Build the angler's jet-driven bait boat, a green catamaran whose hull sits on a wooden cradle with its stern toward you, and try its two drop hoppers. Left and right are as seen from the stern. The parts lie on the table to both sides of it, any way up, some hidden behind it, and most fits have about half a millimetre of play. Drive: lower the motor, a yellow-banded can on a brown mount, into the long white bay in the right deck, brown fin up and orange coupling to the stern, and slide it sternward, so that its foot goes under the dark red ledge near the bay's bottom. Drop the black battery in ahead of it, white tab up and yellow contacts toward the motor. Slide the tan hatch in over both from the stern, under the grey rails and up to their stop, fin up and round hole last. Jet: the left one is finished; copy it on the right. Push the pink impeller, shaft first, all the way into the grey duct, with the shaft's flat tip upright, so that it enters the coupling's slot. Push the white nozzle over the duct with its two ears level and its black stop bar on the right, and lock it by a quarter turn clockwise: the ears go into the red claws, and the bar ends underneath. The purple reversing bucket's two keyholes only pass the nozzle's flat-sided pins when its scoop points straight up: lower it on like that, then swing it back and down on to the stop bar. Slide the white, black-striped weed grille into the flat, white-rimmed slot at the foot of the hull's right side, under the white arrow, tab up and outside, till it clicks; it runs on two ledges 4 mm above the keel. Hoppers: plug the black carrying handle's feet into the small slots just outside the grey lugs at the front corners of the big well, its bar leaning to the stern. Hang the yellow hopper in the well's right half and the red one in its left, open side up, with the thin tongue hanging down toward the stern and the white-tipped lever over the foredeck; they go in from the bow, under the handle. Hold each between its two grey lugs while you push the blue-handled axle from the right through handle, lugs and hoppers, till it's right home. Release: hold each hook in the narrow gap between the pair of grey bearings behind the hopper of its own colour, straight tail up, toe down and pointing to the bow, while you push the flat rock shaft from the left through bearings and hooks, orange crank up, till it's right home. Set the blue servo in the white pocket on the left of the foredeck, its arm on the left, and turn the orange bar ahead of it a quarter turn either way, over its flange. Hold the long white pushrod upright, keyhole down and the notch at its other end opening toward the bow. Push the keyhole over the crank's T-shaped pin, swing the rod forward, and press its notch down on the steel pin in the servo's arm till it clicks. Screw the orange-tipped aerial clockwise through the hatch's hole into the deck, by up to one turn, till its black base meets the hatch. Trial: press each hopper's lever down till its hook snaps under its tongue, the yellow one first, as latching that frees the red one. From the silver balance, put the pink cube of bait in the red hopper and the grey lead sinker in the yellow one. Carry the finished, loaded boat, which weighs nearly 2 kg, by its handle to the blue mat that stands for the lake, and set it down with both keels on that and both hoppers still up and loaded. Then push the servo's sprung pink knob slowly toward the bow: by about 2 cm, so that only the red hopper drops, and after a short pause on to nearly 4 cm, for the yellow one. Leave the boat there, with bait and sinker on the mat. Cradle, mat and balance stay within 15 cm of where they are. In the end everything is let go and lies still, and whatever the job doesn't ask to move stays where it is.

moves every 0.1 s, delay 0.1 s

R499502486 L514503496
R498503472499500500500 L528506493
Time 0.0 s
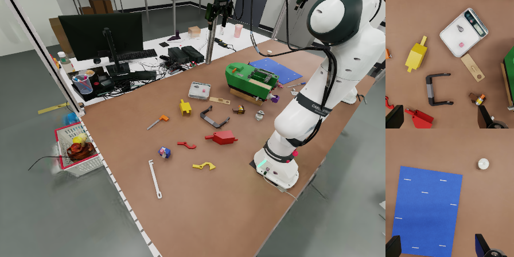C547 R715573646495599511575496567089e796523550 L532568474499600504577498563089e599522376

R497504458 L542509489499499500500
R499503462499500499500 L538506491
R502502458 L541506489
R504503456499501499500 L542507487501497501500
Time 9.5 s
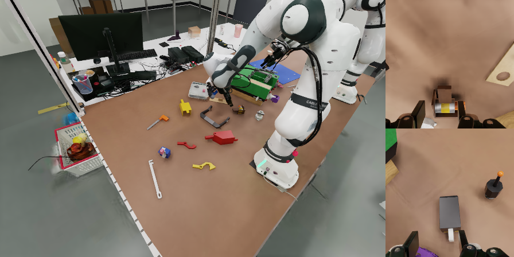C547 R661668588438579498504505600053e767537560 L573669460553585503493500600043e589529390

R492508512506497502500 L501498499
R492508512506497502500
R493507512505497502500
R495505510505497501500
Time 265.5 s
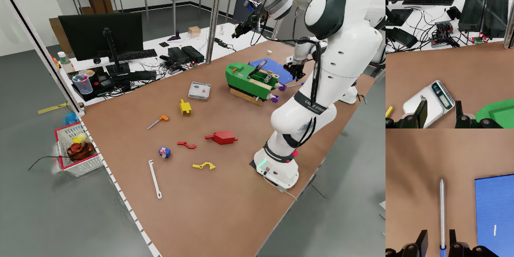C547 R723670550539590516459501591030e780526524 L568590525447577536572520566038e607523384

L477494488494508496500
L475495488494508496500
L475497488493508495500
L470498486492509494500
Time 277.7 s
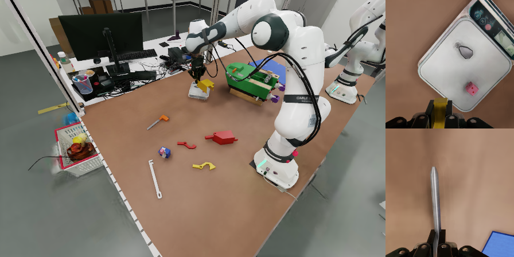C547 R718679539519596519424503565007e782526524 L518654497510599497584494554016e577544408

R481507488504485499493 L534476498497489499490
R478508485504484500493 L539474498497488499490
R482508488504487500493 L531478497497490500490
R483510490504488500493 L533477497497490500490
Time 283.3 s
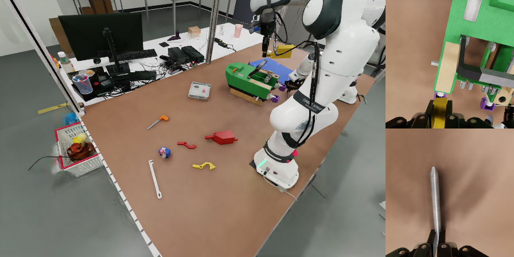C547 R707686531512595529407501538007e773532511 L615604497524597490538500592016e607524386

hold
L500500502
L500500502
L500500502
L500500502
L500500502
L500500502
R501499500500500499523 L500500502
R501499500500500499523
R501499500500500499522
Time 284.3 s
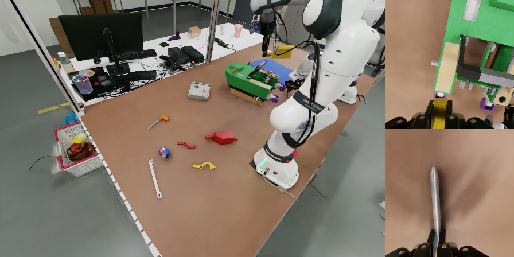C547 R708686531512595529407501538012e773532511 L615604497523597490538500592016e607524386

R499499500500499500513
R497498499
R497498499
R497498499
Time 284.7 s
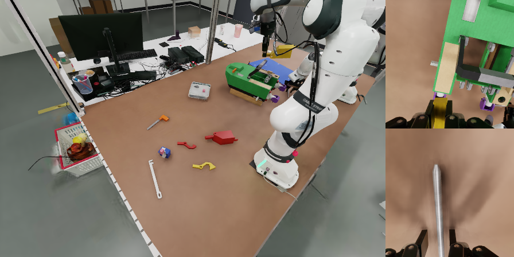C547 R708686531513595529407501538030e773532511 L615604497523597490538500592016e607524386

R497498499
R498499500
hold
hold
hold
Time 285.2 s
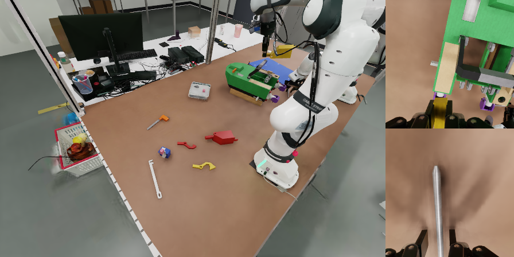C547 R708686531512595529407501537030e774532512 L615604497523597490538500592016e607524386

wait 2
R498488497
R496476493
R495465490500498501540
R495459488500497502540
R495455484501491505540
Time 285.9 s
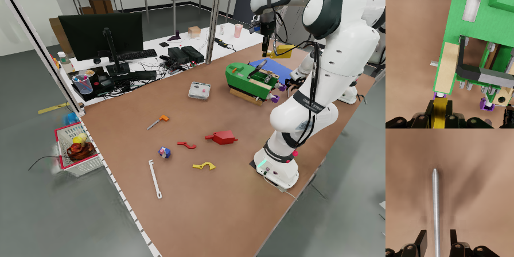C547 R706681529511595530406500534037e777530514 L615604497523597490538500592016e607524386

R494453481502486508536
R493451477504483510526
R494450474504481510516
R494449472504481510506
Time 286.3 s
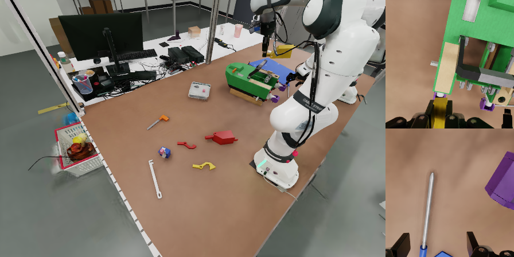C547 R700666524497594535402491517075e786525523 L615604497523597490538500592016e607524386

R492449471505480510500
R490449470506480510500
R489449470507480510500
R487450470509480510500
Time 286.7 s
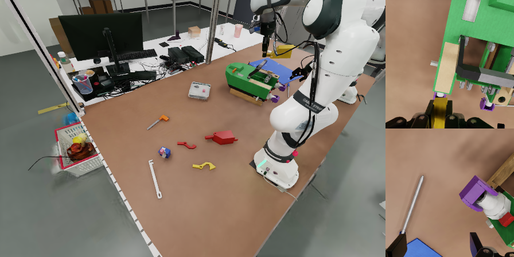C547 R695651516479590538402480493078e794522534 L615604497523597490538500592016e607524386

R484449470510480510500
R481450470511481509500
R479450470513481509500e511499500
R477451471514480508500e508499495
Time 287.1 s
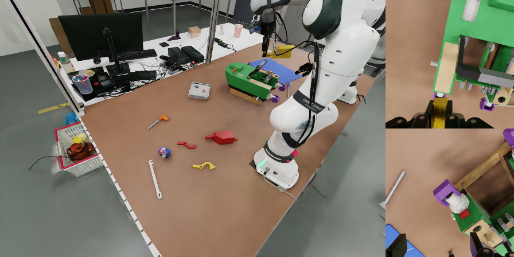C547 R689635506460583540409471470078e799521539 L615604497523597490538500592016e607524386

R476452472516480508500
R474454474517481508500
R474455475517481508500
R473457476518482508500
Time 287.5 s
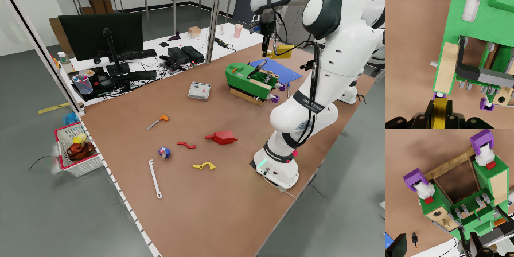C547 R682620497443571541421468447078e802521538 L615604497523597490538500592016e607524386

R473459475519483508500
R472461475520483508500
R471464474520484507500
R470468475521485507500
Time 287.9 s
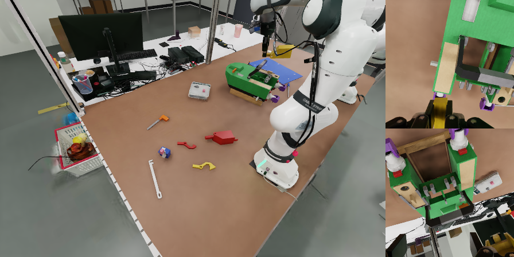C547 R674605491429557540436472428078e802521537 L615604497523597490538500592016e607524386

R468471476522486508500
R467476477523487508500
R466480479523487508500
R471490484520490506500
